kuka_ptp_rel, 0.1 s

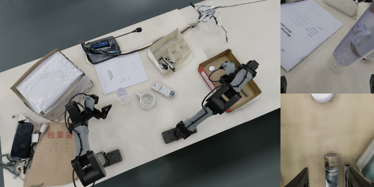R joints -67 124 96 -61 -14 -74, 198 -598 51, 23 8 -97, 13 -99 -5, 46. L joints 6 79 38 -17 56 30, 296 122 129, 39 -79 -48, -75 -57 34, 97. Camera 3 11 1331, 22 -8 -97, -34 -94 0

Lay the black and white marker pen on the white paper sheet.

R: PTP_REL {A1 -2.24, A2 -0.16, A3 -0.56, A4 -0.25, A5 -0.14, A6 -2.47}
R: GRIP(40.5)
L: PTP_REL {A1 4.57, A2 -0.52, A3 4.82, A4 -9.70, A5 -1.92, A6 -1.27}
L: GRIP(97.9)
